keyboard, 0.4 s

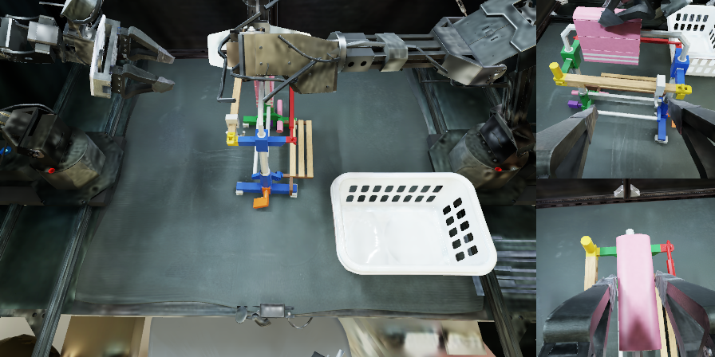R -16 384 476, 3 60 80, 100 0 -4, 31. L -180 381 431, 92 36 12, 14 -4 -99, 59. Camera 674, -2 87 50, 100 2 0

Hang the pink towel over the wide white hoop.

R> d1 f11 x31
